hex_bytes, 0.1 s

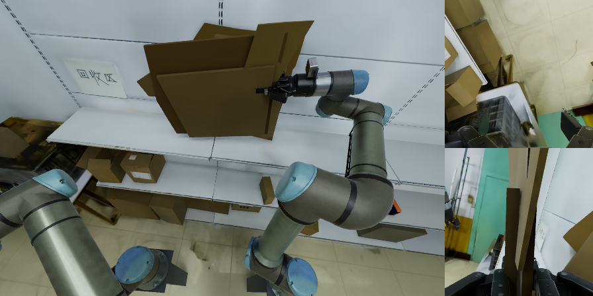R 139 303 542, -99 13 11, 8 -23 97, 26. L -655 552 197, -41 88 23, -46 2 -89, 87. Camera 1184, 2 76 65, 100 -3 0

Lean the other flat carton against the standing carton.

7DB82E7D580281A836FF880080080080080080000D
